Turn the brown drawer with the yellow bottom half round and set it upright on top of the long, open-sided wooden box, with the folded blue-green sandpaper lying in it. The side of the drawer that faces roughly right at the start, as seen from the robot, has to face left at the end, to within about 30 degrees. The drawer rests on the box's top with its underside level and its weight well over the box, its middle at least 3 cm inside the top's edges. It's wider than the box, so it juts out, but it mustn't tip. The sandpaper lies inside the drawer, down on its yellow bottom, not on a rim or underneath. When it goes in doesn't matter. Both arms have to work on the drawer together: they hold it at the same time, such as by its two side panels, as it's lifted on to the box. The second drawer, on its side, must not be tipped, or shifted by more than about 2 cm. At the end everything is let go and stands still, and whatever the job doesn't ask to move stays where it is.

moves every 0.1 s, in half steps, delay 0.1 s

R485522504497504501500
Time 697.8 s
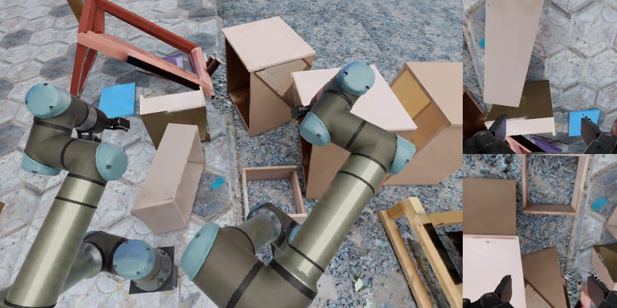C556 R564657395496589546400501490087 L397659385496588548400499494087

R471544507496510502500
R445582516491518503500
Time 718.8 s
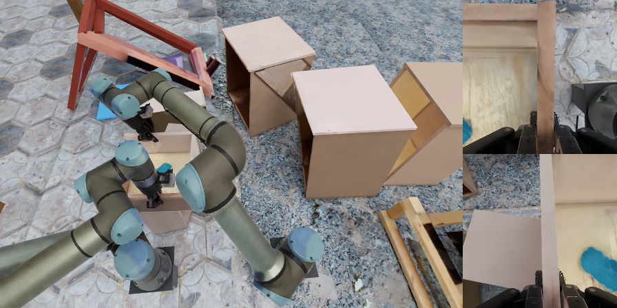C556 R415711414535594501501500400017 L430712342500600499501499400016

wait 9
R499498497499500502540 L499502502502500501540
R499496497499500502540 L499500502502500501540
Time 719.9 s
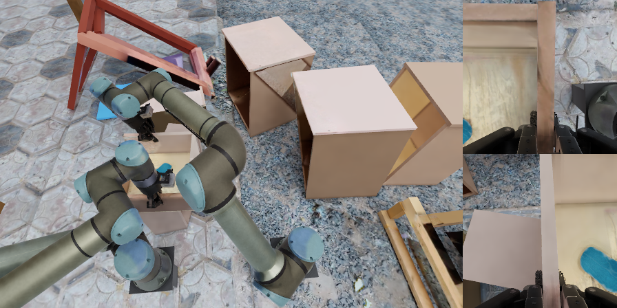C556 R415711414535594501501500400017 L430712342500600499501499400016

R499496497499500502540 L499500502502500501540
R502496501500500500533 L498502499499500502534
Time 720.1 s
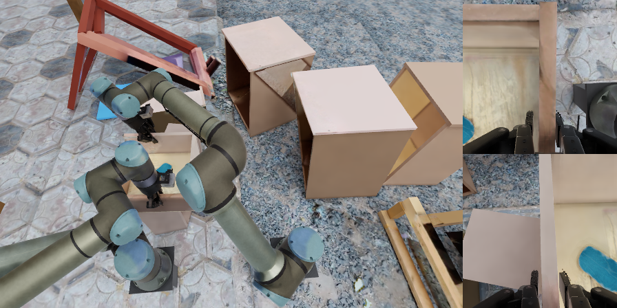C556 R415710414534594500502499400033 L429712343500600501501501400032

R501474503500500500525 L498480499499500502528
R499454502500500500512 L500460500500500500516
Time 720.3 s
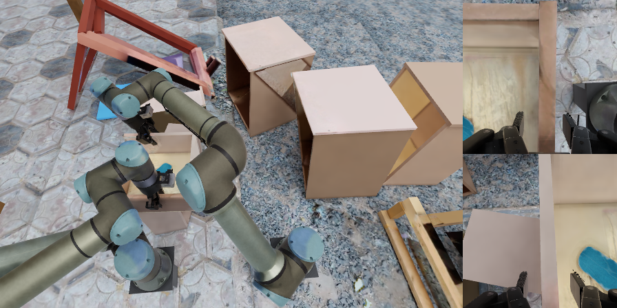C556 R415710414534594500502499400056 L429712342500600500501500400055

R502426504500502500514 L500430500500500500514
R506420502500502500509 L498418499500500500509
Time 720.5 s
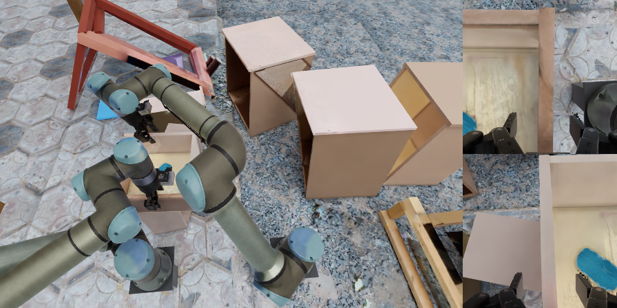C556 R415704414534594500502500400064 L429707342500600500501500400066

R525412510499500512517 L487408498500500500517
R540418516500500522509 L475408497500500500510
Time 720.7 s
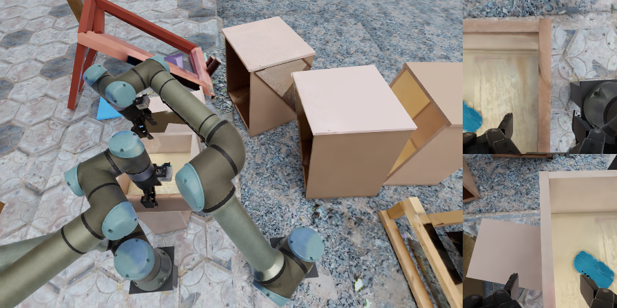C556 R415698414534594500501500400073 L429702342500600500501500400074

R545430519500500524513 L472424498500500500514
R536442515500500517505 L477440498500500500505
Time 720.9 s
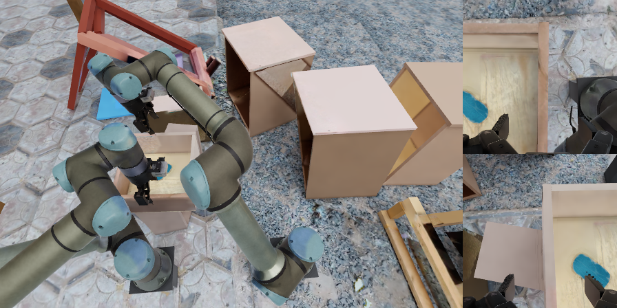C556 R419689416527596500501500400082 L427691342500600500501500400083

R519474508499500509505 L488472499500500500505
R509490504 L496488499
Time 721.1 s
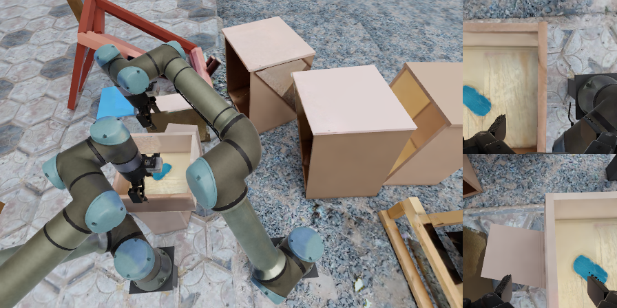C556 R422685417522598500501500400087 L425687342500600500501500400088

hold
hold
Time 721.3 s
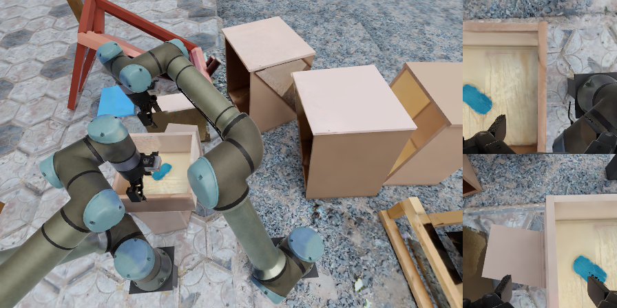C556 R423684417521598500501499400087 L424686342500600500501500400088

hold
hold
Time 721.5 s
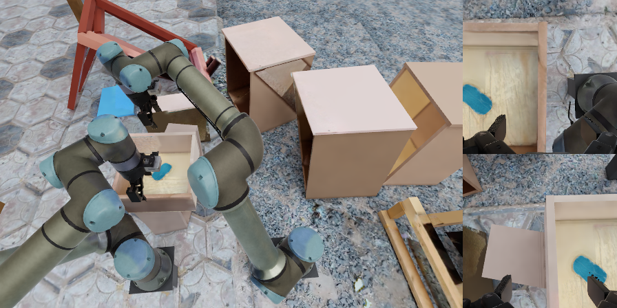C556 R423684417521598500501499400087 L425686342500600500501500400088

hold
hold
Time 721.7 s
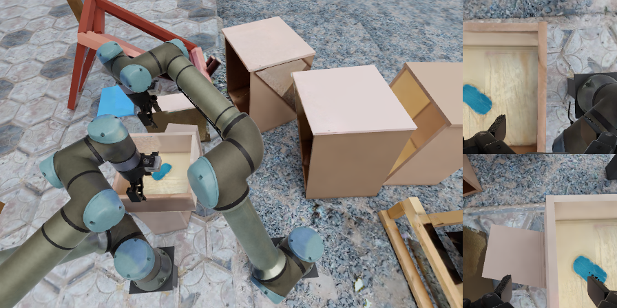C556 R423684417521598500501499400087 L425686342500600500501500400088

hold
hold
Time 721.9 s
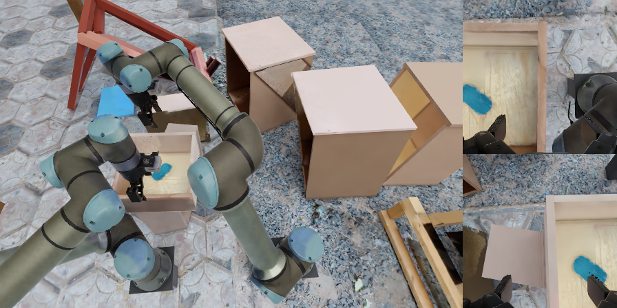C556 R423684417521598500501499400087 L425686342500600500501500400088

hold
hold
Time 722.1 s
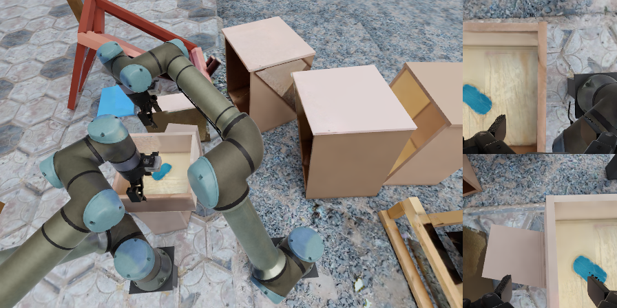C556 R423684417521598500501499400087 L425686342500600500501500400088

hold
hold
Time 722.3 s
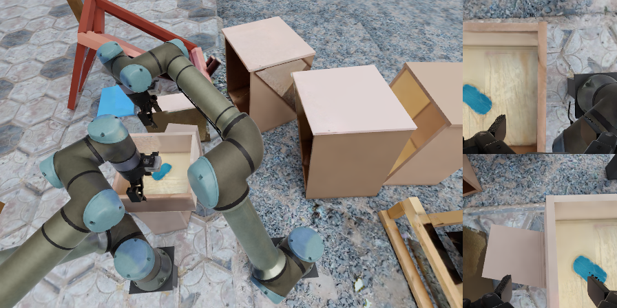C556 R423684417521598500501499400087 L425686342500600500501500400088

hold
hold
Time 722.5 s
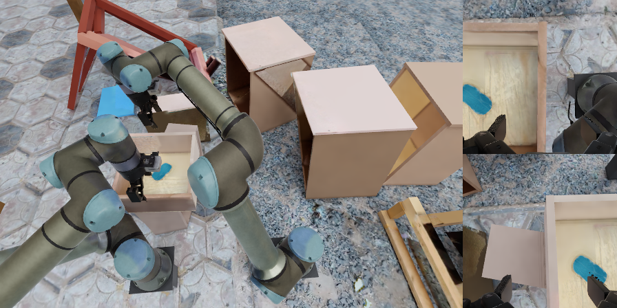C556 R423684417521598500501499400087 L425686342500600500501500400088

done
